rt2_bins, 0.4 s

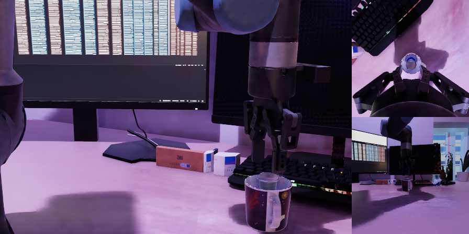R 372 -290 118, -1 0 -100, -67 -74 0, 54. Camera -312 -465 337, 87 44 -21, 45 -89 0

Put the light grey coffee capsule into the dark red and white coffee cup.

0 128 128 144 128 128 128 94
